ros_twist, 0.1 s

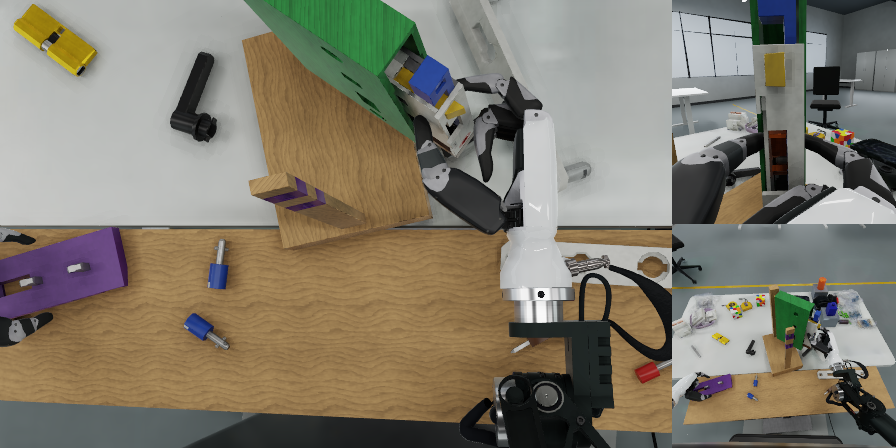R 457 -86 213, 50 85 18, 86 -50 -3, 26, tips -3 113 204, -4 159 210, -13 120 143, -34 125 144, -52 130 146. L 276 345 37, 21 -52 -83, 93 38 0, 77, tips 10 86 207, 12 183 215, 20 119 144, 41 125 145, 59 131 146. Camera 317 -162 859, 6 22 -97, 12 -97 -21

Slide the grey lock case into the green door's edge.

right_twist: {linear: {x: 0.007, y: 0.001, z: 0.001}, angular: {x: 0.00, y: 0.00, z: 0.00}}
right_gripper: {position: 0.039}
right_thumb: {thumb_x: 0.000, thumb_y: 0.000, thumb_z: 0.000}
right_index: {index_x: 0.000, index_y: 0.000, index_z: 0.000}
right_middle: {middle_x: 0.000, middle_y: 0.000, middle_z: 0.000}
right_ring: {ring_x: 0.000, ring_y: 0.000, ring_z: 0.000}
right_little: {little_x: 0.000, little_y: 0.000, little_z: 0.000}
left_twist: {linear: {x: 0.000, y: 0.000, z: 0.000}, angular: {x: 0.00, y: 0.00, z: 0.00}}
left_gripper: {position: 0.082}
left_thumb: {thumb_x: 0.000, thumb_y: 0.000, thumb_z: 0.000}
left_index: {index_x: 0.000, index_y: 0.000, index_z: 0.000}
left_middle: {middle_x: 0.000, middle_y: 0.000, middle_z: 0.000}
left_ring: {ring_x: 0.000, ring_y: 0.000, ring_z: 0.000}
left_little: {little_x: 0.000, little_y: 0.000, little_z: 0.000}
